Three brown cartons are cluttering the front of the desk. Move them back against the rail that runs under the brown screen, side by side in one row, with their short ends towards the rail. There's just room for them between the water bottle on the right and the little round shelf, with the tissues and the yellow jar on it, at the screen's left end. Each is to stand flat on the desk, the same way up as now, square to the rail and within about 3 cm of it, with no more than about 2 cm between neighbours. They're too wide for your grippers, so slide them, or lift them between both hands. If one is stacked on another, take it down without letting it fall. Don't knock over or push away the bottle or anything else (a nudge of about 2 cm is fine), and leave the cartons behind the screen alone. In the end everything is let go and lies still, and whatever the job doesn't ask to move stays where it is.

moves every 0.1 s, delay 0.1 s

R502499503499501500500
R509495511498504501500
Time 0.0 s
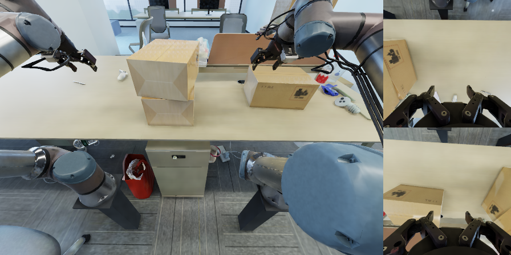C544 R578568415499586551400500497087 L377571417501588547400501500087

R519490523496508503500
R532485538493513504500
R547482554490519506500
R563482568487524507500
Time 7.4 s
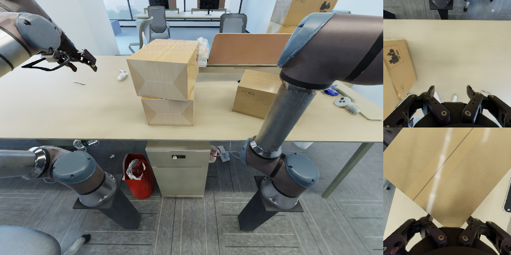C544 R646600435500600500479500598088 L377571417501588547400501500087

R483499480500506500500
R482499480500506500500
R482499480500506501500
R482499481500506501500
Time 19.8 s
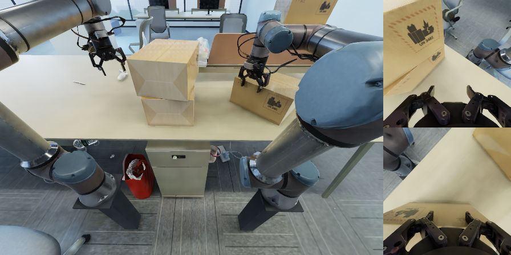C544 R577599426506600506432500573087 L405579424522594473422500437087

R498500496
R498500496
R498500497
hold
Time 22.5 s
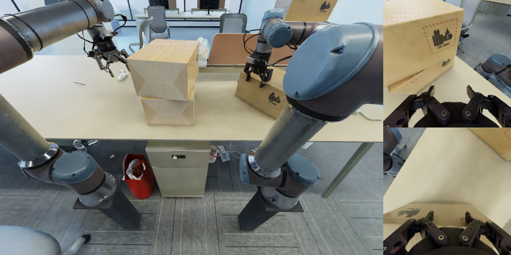C544 R586599439507600505445500583087 L413581426541584465435501424087

R518499519500507499500 L508503504495494495500
R518499518500507500500 L508503503495494494500
R518499518500507500500 L509503503495494494500
R518499518501507500500 L509503504495494494500
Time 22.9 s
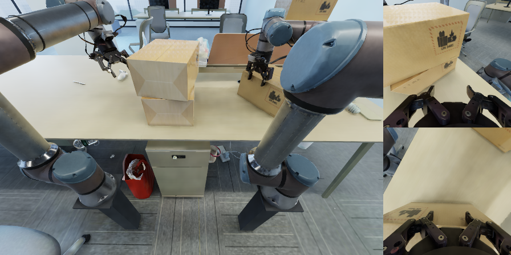C544 R590599443508600504449500586087 L415581427547581464439500421087

R518499518501507500500 L509503504495494494500
R519499517501507499500 L509503504495494494500
R519499517500507499500 L508503504495494494500
R519499517500507499500 L508503503495494494500
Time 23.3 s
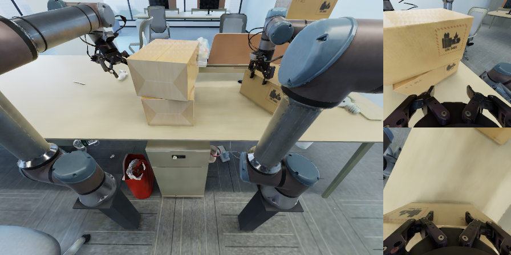C544 R594599447508600504454500589087 L417582428552577463442500418087

R519499516500507500500 L508503503496494495500
R515500513500506500500 L506503503497495496500
R515500512500506500500 L506503503497495496500
R514500511500505500500 L506502503497496496500
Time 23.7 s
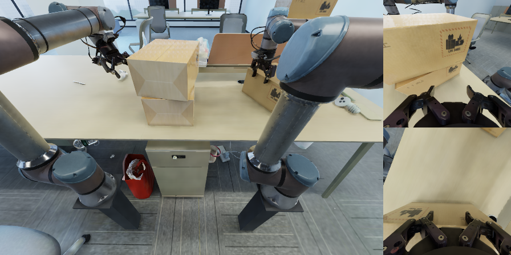C544 R597599450508600504458500591087 L419582428557574464446500416087

R513500510500505499500 L505502503497496496500
R513500510500505499500 L505502503497496496500
R513500509500504499500 L505502502497496497500
R513499509500504500500 L505502502498497497500
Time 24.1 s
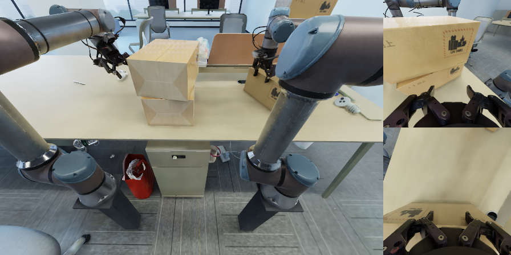C544 R600599453508600503462500593087 L420583429560571464449500414087

R512499508500504500500 L504502502498497497500
R511499507500503500500 L504502502498497497500
R510500506500503500500 L504502502498497497500
R509500506500503500500 L503502502498497498500
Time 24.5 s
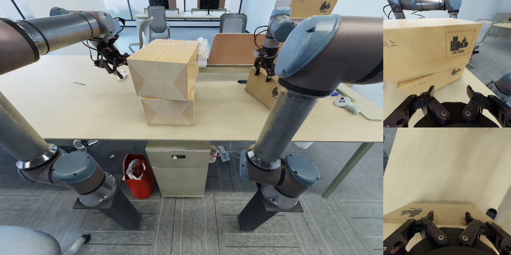C544 R602598455508600503465500594087 L421583429563569465451500413087

R509500505 L503502502498498498500
R509500505 L503502502498498498500
R508500505500503499500 L502502502
R507500504 L502501501
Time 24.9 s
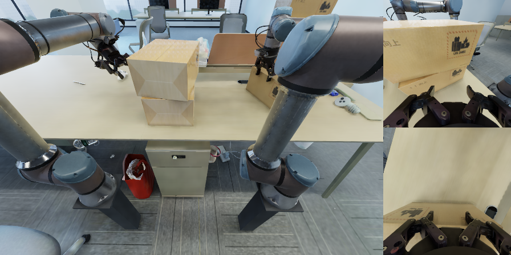C544 R604598456508600503466500594087 L422583430565568465452500412087

R507500504 L502501501499498499500
R506500503 L502501501
R506500503 L501501501499498498500
R506500503 L501501501
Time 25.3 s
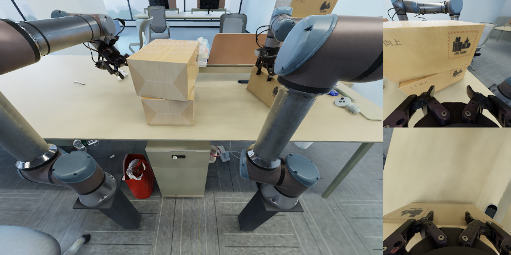C544 R605598456509600503468500595087 L422583430565567465453500412087

R506500503500502500500 L501500501
R506500503
R506500503 L501500501
R506500503 L502500501499499499500
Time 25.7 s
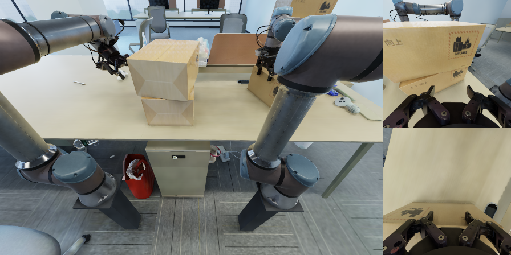C544 R606599457509600503469500595087 L423583430567566465454500411087

R506500503 L502501501
R506500503500502500500 L502501501499498498500
R506500503 L502501501
R505500503
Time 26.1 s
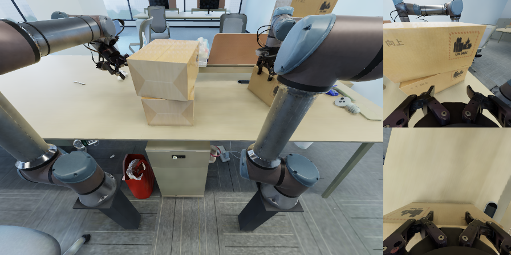C544 R606598458508600503469500595087 L423583430568565466454500411087

R504500502
R503500501
R503500501
R503500501
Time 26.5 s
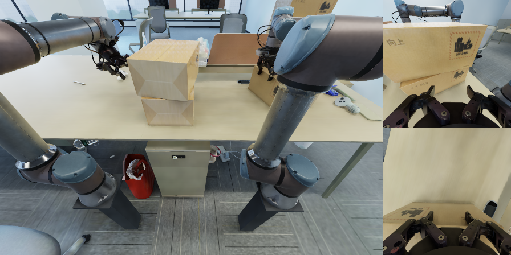C544 R607598458508600503470500595087 L423583430569564466455500410087

R503500501
R503500501
R502500500
R502500500
R502500500
R502500500
R502500500
R502500500
R505500502 L502501501499499499500
R507500505500502499500 L504501502498498497500
R512500507500503499500 L505501502498496496500
R517500509500505499500 L506502503497495495500
R516499509500505500500 L506503503498496496500
R519499509500505500500 L505502502498497496500
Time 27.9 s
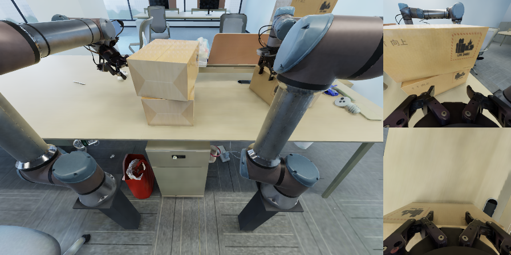C544 R610599460509600502473500596087 L425584431572561467458500409087

R520500509500505500500 L505502502498497497500
R521500509500506500500 L504501502499497497500
R523500509500506500500 L504502502499497497500
R524500509500507500500 L503502502499497497500
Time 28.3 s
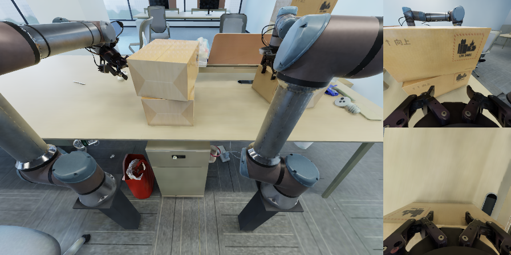C544 R614598462509600502477500597087 L426584431574559468460500408087

R519500507500505500500 L503501501499498498500
R519500507500505500500 L503501501499498498500
R519500506500505500500 L503500501
R521500506500505499500 L503500501499498498500
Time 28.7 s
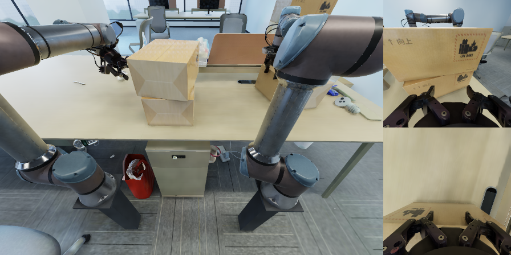C544 R619598463509600502482500598087 L426584431576558469462500408087

R523500506500505499500 L503500501499498497500
R525500507500505499500 L503501501499498497500
R520500505500504500500 L502501501499498497500
R520500506500504500500 L503501501499498498500
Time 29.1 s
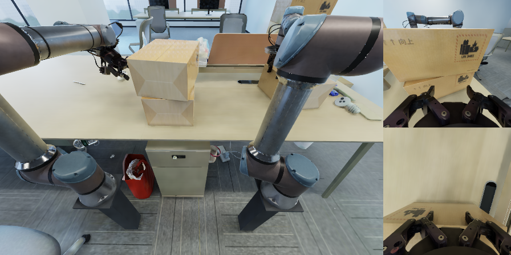C544 R624598465510600501486500599087 L427584432577556470463500407087

R520500506500504500500 L503501501499498498500
R522500506500504500500 L503501501499498498500
R524500506500504500500 L503501501499498497500
R525500507500504500500 L503501501499498497500
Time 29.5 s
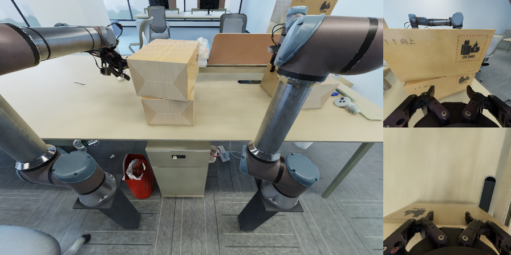C544 R629598466509600501489500599087 L428585432578554470465500406087

R520500505500503500500 L503500501499498498500
R520500505500504500500 L503500501
R520500506500504499500 L503500501499498498500
R521500506500504499500 L503501501499498498500
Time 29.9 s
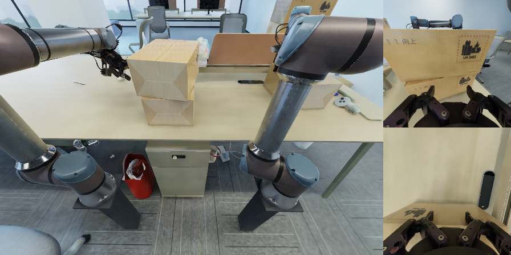C544 R634598468509600501492500600087 L428585432580553471466500406087

R523500507500504499500 L503501501499498497500
R524500507500504500500 L503501501499498497500
R519500506 L502501501499498498500
R520500506 L503501501499498498500
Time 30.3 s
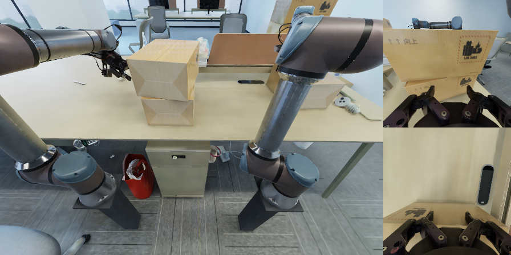C544 R639598469510600501495500600087 L429585432581551472468500405087

R520500505500503500500 L503501501500498498500
R522500506500503500500 L503500501500498497500
R524500506500504500500 L503500502499498497500
R525500506499504499500 L503500502499498497500
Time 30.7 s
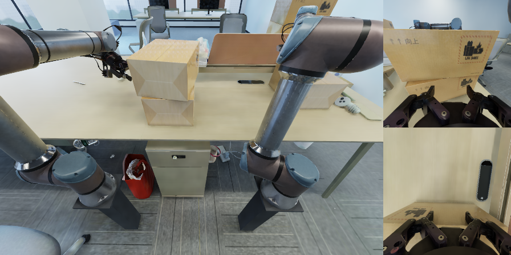C544 R643598471510600501497500600087 L430585432583549473469500405087

R520500505499503499500 L503500501499498498500
R518500504 L504501502499497497500
R516500503500502500500 L505502502499496496500
R515501502 L506502503499495495500
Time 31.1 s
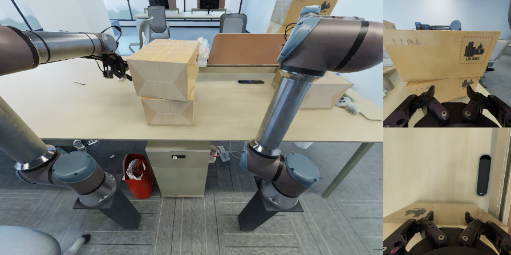C544 R647598472510599500500500600087 L430585433584548474470500404087

R513501502 L507502503498495494500
R511500502 L508502503498494493500
R509500501 L508502503498494493500
R503500501 L508502503498494493500
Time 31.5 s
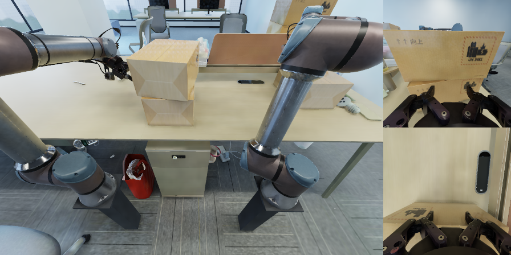C544 R651598472510600500501500600087 L432585434588543477475500403087

R498500500 L508502503498494493500
R495495500 L508501503499495493500
R492489500 L508501503499495493500
R492488500 L507501502499496495500
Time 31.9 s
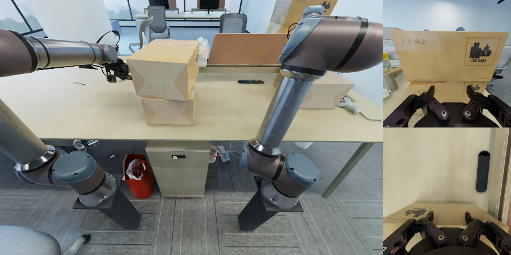C544 R651598472510600500501500600087 L434586434591537481480500402087

R492483501 L505501502499497496500
R494480501 L503500501499498498500
R496479501
R496478500
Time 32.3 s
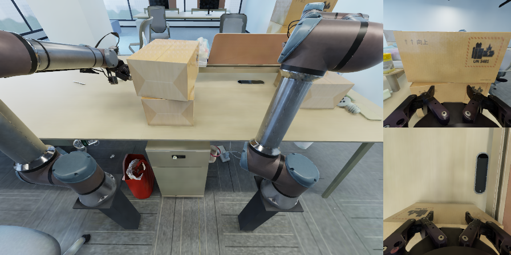C544 R649594472510600500501500600087 L435586435592535483482500402087

R497479500
R497481500
R497485500
R498486500
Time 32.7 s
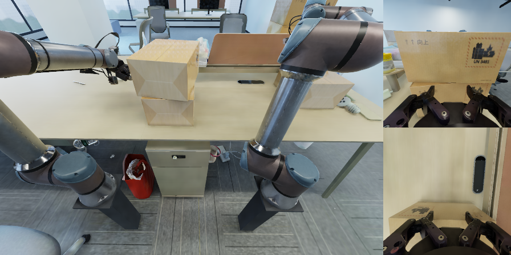C544 R649590472510600500501500600087 L435586435592534483482500402087

R498487501
R498487501
R498488501
R498489501
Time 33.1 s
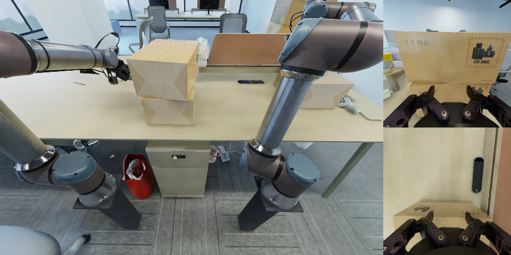C544 R649586472510600500501500600087 L435586435592534483482500402087

R498490501
R499491500
R499492500
R499493500
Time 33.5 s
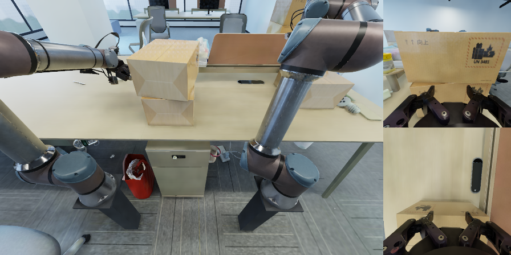C544 R649584472510600500501500600087 L435586435592534483482500402087

R499494501
R499495501
R499495501
R499495500
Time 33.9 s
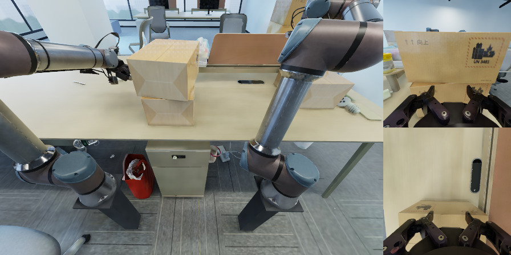C544 R649583472510600500501500600087 L435586435592534483482500402087

R499496500
R499496500
R499496500
R499496501
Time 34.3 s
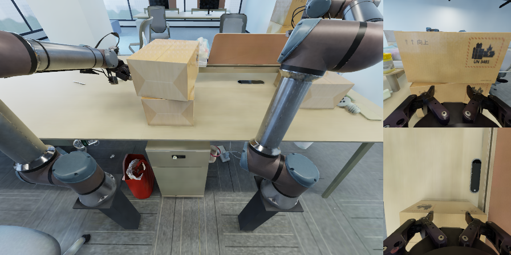C544 R649582472510600500501500600087 L435586435592534483482500402087

R499496501
R499496501
R499496501
R499496500
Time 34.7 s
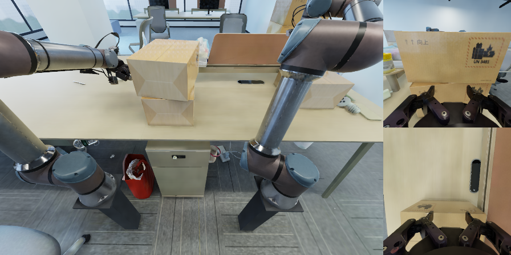C544 R649581472510600500501500600087 L435586435592534483482500402087

R499497500
R499498500
R499498500
hold
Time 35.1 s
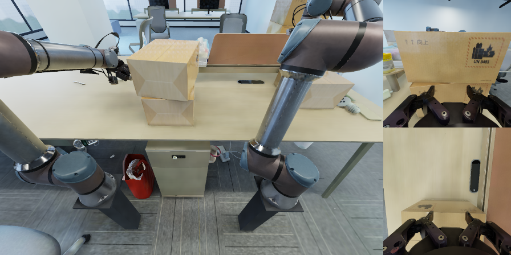C544 R649580472510600500501500600087 L435586435592534483482500402087

hold
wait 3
R494502502501501501500
R478505506503502503500
R454510511506503507500
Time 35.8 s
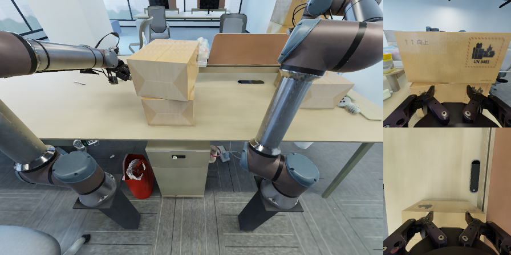C544 R648580473509600500501500600087 L435586435592534483482500402087

R425515515510504513500
R394519517514505519500
R365522515516506525500
R387517510513505521500
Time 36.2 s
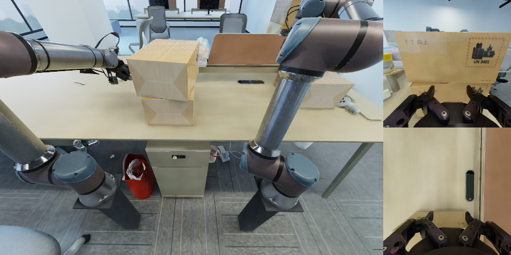C544 R629584476498600509505491599087 L435586435592534483482500402087

R369516503513505525500
R353514493512505530500
R380511491509504525500
R361509480508503530500
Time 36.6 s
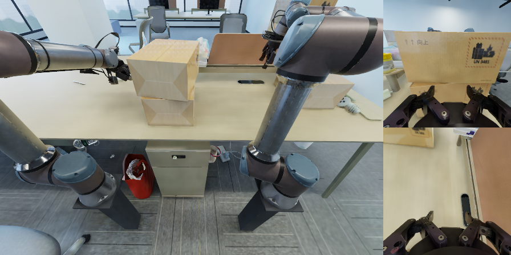C544 R597588477477595520512482598087 L435586435592534483482500402087

R397506481506502522500
R377504468505502528500
R361502453503501533500
R386501458502500527500
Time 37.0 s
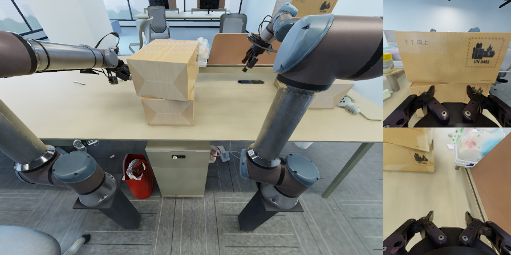C544 R572589473460588525518481597087 L435586435592534483482500402087

R375498443500499531500
R374495429498497533500
R401495440498498526500
R401493429496496528500
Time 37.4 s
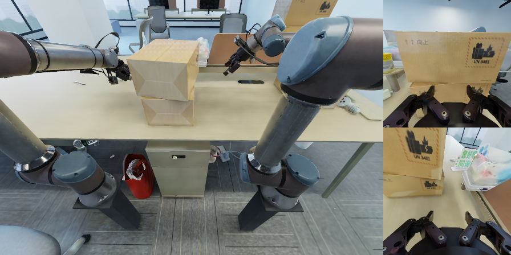C544 R538589458437573525522486597087 L435586435592534483482500402087

R408492424495495527500
R414491421494494527500
R426491425494494524500
R445493439495495519500
